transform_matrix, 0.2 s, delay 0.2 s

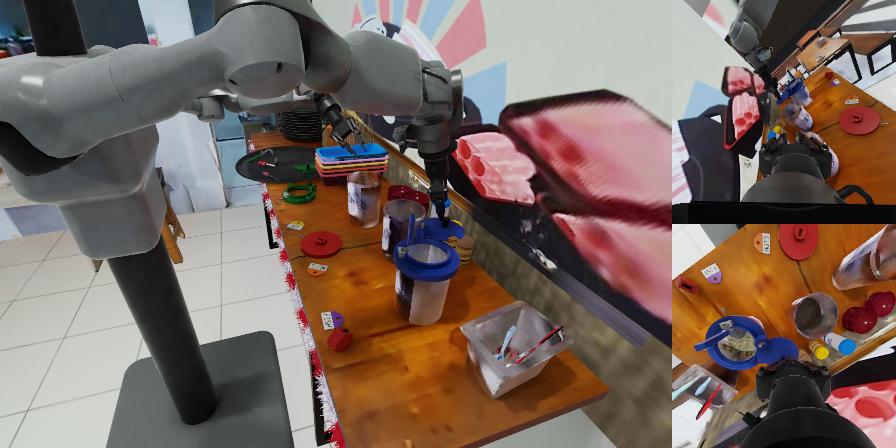R 704 -195 179, 26 0 -97, 51 85 14, 0. L 620 131 241, 29 -82 -50, -78 10 -62, 27. Camera 266 -771 590, 25 81 -53, 96 -29 -1
right matrix: -0.820 0.510 0.262 0.704 0.527 0.850 -0.003 -0.195 -0.224 0.136 -0.965 0.179; gripper: 0.000
left matrix: -0.553 -0.780 0.292 0.620 -0.567 0.096 -0.818 0.131 0.610 -0.618 -0.496 0.241; gripper: 0.027

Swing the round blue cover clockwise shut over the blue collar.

right matrix: -0.815 0.516 0.264 0.707 0.533 0.846 -0.009 -0.243 -0.228 0.134 -0.964 0.179
left matrix: -0.554 -0.780 0.290 0.620 -0.567 0.098 -0.818 0.131 0.610 -0.618 -0.496 0.241; gripper: 0.026
